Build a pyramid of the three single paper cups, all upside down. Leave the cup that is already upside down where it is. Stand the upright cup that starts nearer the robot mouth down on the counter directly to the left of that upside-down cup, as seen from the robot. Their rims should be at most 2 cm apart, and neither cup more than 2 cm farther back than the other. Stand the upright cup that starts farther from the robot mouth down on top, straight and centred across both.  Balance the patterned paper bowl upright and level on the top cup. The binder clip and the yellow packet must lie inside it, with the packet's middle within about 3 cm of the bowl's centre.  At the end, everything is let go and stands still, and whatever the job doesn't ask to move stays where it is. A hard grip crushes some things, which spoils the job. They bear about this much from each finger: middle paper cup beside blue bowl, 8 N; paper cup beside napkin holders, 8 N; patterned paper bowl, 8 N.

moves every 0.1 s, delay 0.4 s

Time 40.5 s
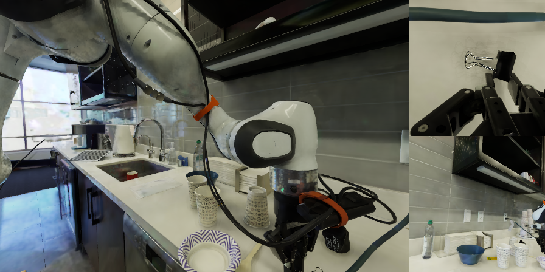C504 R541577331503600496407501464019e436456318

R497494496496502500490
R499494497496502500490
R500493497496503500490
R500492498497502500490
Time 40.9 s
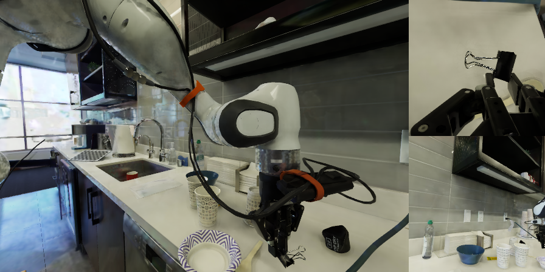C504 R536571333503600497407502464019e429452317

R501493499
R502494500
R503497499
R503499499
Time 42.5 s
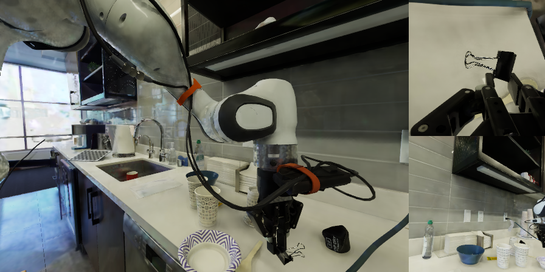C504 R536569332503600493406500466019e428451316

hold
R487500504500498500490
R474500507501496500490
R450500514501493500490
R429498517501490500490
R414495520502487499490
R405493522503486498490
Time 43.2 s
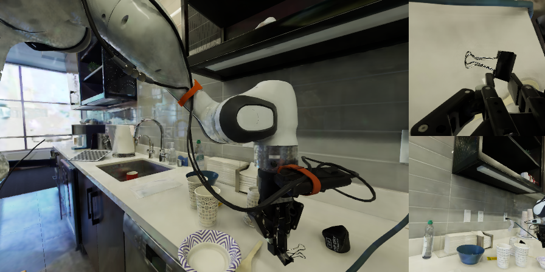C504 R535570333502600493406499465019e427451316

R411498519503488497490
R420505515503489497490
R443520507503493496490
R464532502502496496490
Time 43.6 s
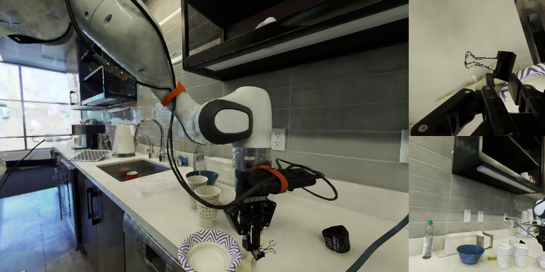C504 R520571338499600493410496457019e420448315

R480534498501499497490
R489532498
R495527499
R498523500
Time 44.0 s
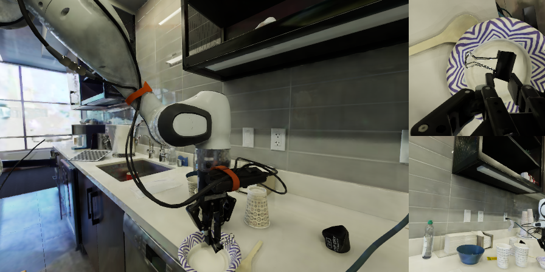C504 R501574344500600495415497448019e408444311

R498516500
R498510500
R498504500501501497514
R498501500501501497513
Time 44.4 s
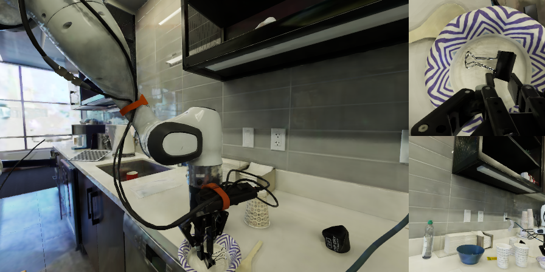C504 R497582344501600495416498447019e410444312

R498501500501501497513
R497501499501501498506
R496501499
R496500499
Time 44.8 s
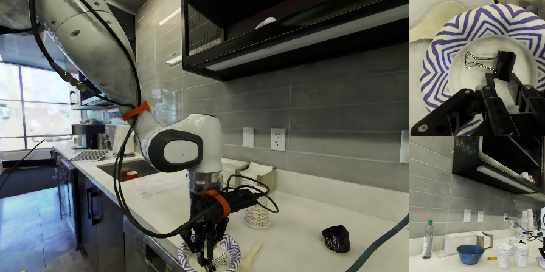C504 R497585344501600495416498447022e413445314

R498498499
R498498499
R498498499
R498498499
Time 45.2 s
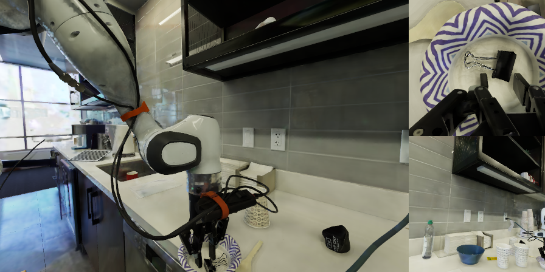C504 R497586344502600495415500447032e413445314

R499498499
hold
hold
hold
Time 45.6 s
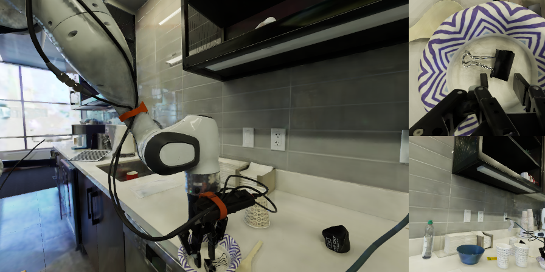C504 R497586344502600496415500447032e412445313

hold
hold
hold
R500487500
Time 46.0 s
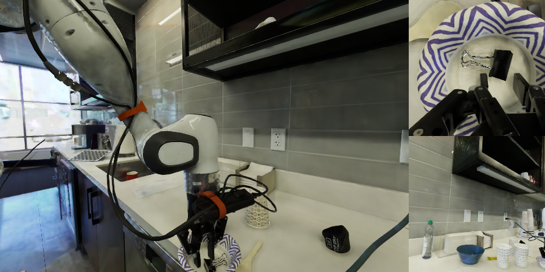C504 R497585344503600496415500447032e410444312

R500474500
R498455505498498499540
R497440510495496497540
R491432528488490491540
R485429545482485486540
R479432561477481481531
R476435569476480478523
R476443574475478474515
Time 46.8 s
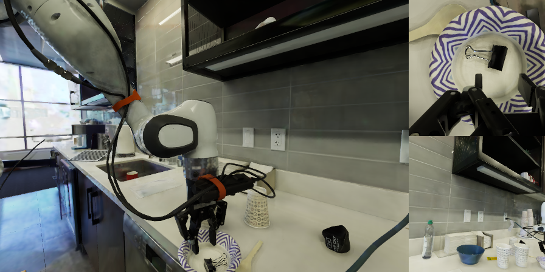C504 R497575345505600493417500445047e404443310

R477451577475477471506
R478470582476475468500
R477487587477474466500
R477512591480474465500
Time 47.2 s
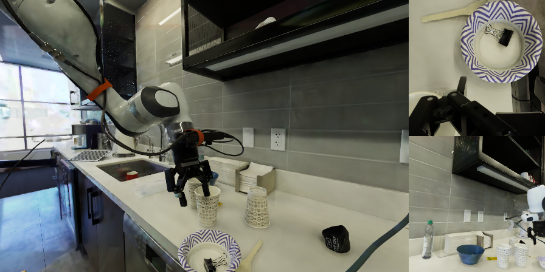C504 R491555361529592474430501429080e392442308

R478532593482475466500
R480547590487477468500
R482555587490479470500
R489562569494486479500
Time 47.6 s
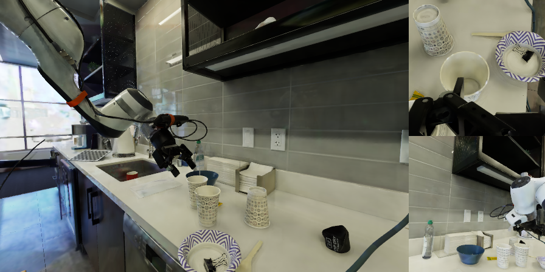C504 R483542383568565466453502412083e389443314

R495566551496492486500
R502560531497498494500
R507550518498501498500
R507534510
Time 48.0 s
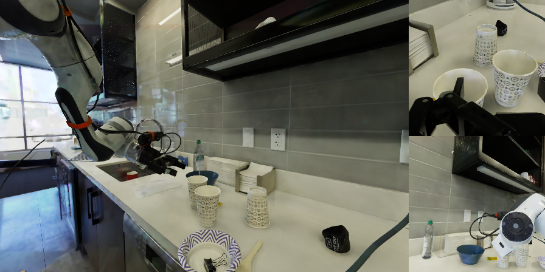C504 R476550408595526483482501402083e404448334

R504520507
R501512505
R499508505
R498508504
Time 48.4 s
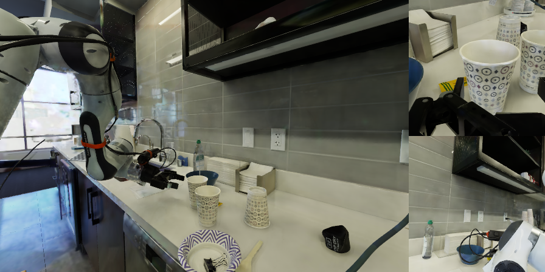C504 R476564415597521486486501401083e414457348

R498509502
R499509500
R500507499
R500503498
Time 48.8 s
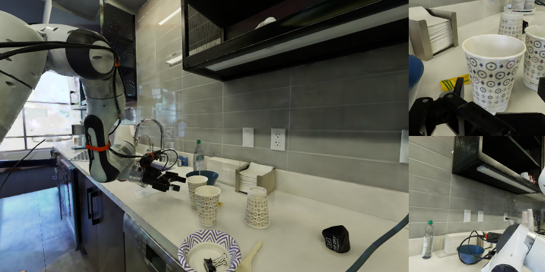C504 R477565416597521486486501401083e415459350

R500500498
R499498498
R499498498
R499498498
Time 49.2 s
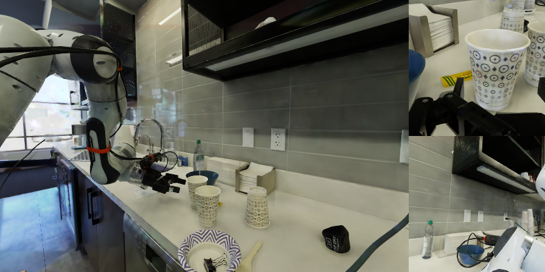C504 R477568417597520485485500401083e416460352

R499498499
R499497499
R499497499
R499497499
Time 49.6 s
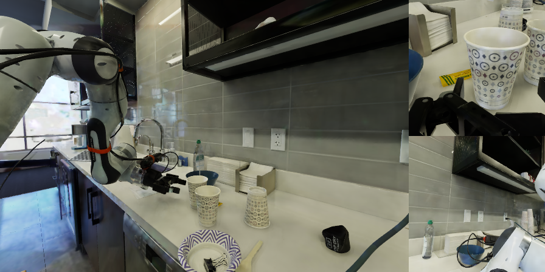C504 R477568416596521484484500401083e416461352

R499497499
R500497499
R500498499
hold
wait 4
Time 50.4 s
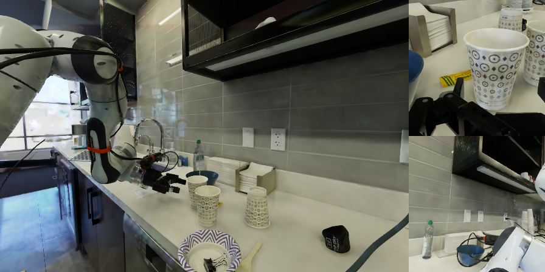C504 R477567416596521484484500401083e416461352

hold
hold
hold
hold
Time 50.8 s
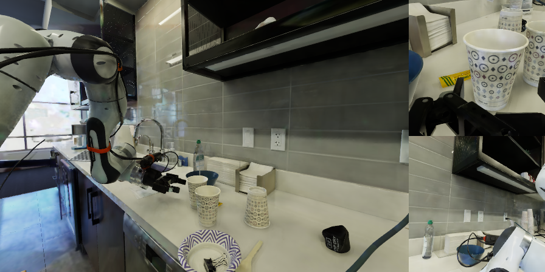C504 R477567416596521484484499401083e416460352

R506502501
R513504502
R520506503
R526508504
R528509506
R528510508
R525510508
R522511508
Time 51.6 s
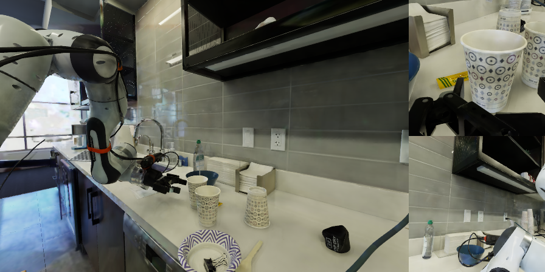C504 R478567415596521483483499401083e416460352

R521511508
R521512508
R521512509
R522513508
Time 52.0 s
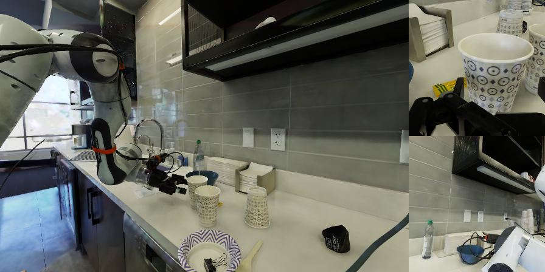C504 R484568414596521483483499401083e418461351

R520513508
R519513507
R515513507
R513512506
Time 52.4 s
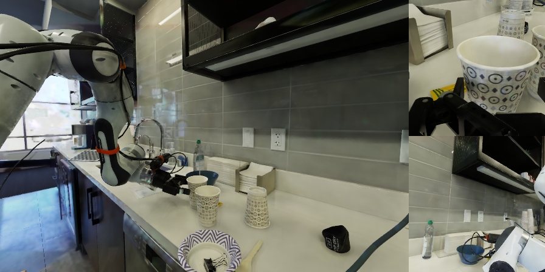C504 R488568413596521483483499401083e419461351

R510511506
R510511505
R509511505
R509511506
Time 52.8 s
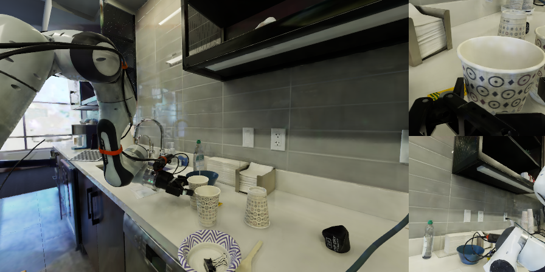C504 R491569413596521483483499401083e420461351

R508510506
R508510506
R508510506
R508510506
R507510505
R505508505
R503505504
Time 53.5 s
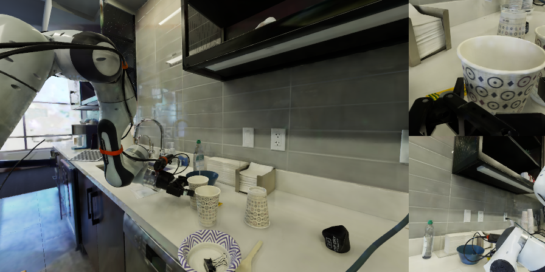C504 R491569413596521483483499401083e420461351

R501501504
R500499502
R499498501
R499498499
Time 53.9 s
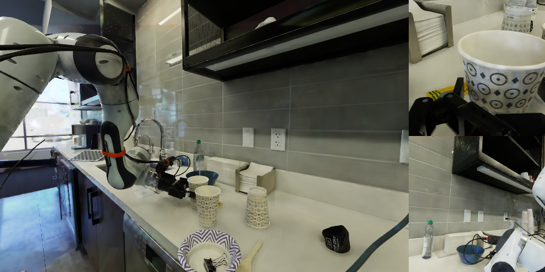C504 R493572413596521484484498401083e421462351

R498499499
R498499499
R498499499
R498499499
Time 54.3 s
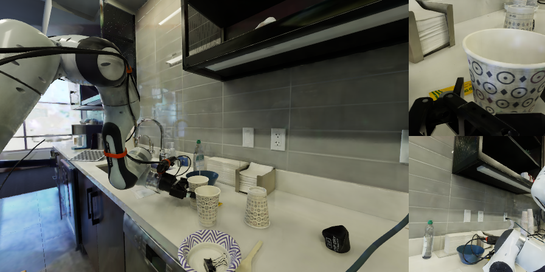C504 R494572414596521484484499401083e422463352

R498499499
R498499499
R498499499
R498499499500500500492
R499499499500500500492
R499499498500500500494
R499499498
R499499498
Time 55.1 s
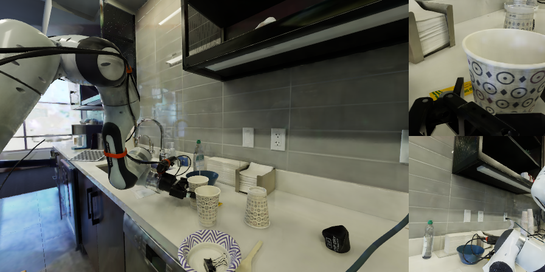C504 R494572414596521484484500401082e422463352

R499499498
R499499498
R499499498
R499499498
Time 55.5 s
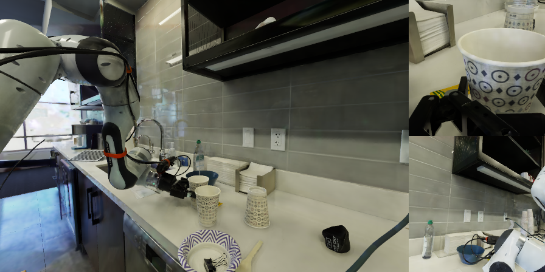C504 R493572414596521485484500401075e422463352

R500499498
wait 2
R500489501
R500480501
R488479512
R475481522
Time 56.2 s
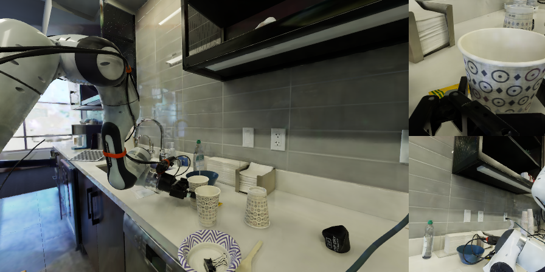C504 R493572414597521485484499401075e422463352

R460488535
R452493544
R451497548497501500500
R452502549496502500500
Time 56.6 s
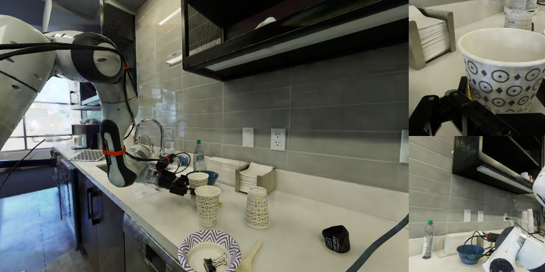C504 R492568415597521485484502401075e420461351

R460508544496503500500
R468513539496504501500
R482519527496504501500
R492524517496504501500
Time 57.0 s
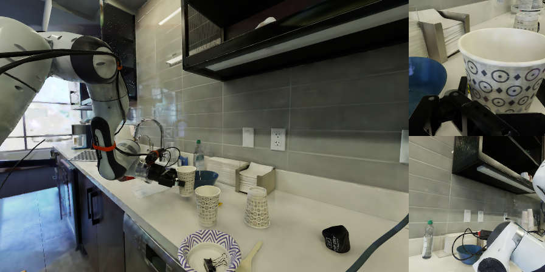C504 R478564426597521488487503401075e415461354

R500521509496504501500
R503516505496504501500
R504510505497504500500
R504506505497503500500
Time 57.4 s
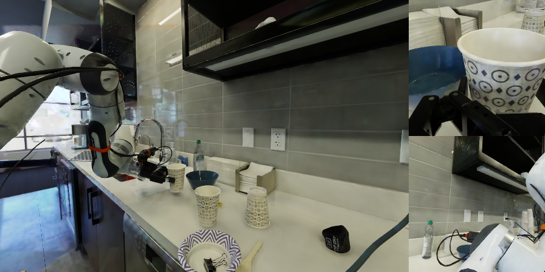C504 R467565436597521489488503401075e412466360

R503505504497503500500
R503505504497503500500
R502505503497503500500
R501505502498502500500
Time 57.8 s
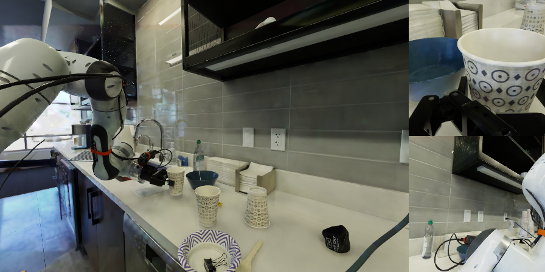C504 R467568437597521488487502401075e413469363

R500503501
hold
R498498500
R498497500
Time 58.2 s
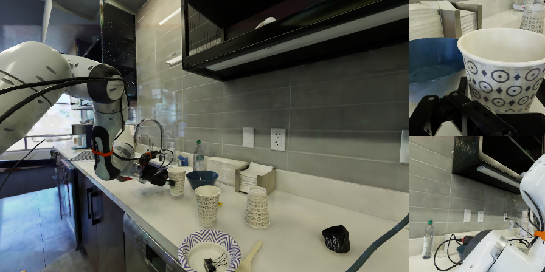C504 R468569438597521485485500401075e413471364

R499497500
R500498499
R500498499
R500498498
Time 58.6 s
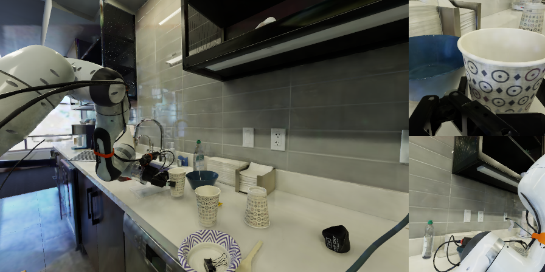C504 R468570438597521484484500401075e414472365

R500498498
R500498498
R500498498
R500501498
R500503498
R500506498
R500508498
R500508498
R501508499
R501507499500500500509
R501507499500500500509
R501507499500500500506
R501507499
R501507500
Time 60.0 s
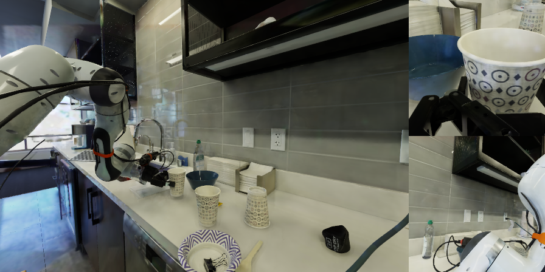C504 R467570438597521485484499401076e414472365

R501505500
R501503501
hold
R500500502
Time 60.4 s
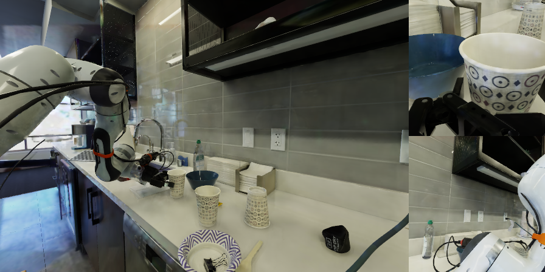C504 R467571438597521485484499401083e414472366

R500499503
R500499503
R500499503
R500499502
